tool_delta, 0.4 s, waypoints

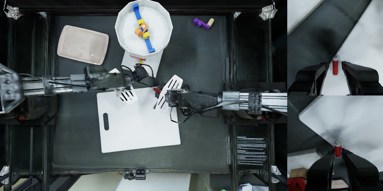R 70 657 40, -25 96 15, -50 0 -86, 11. L -92 678 40, -7 100 -7, 59 -1 -80, 25. Camera 701, 1 100 3, 100 -1 0

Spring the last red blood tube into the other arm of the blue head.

R475499445498501508489 L493497507501499500501
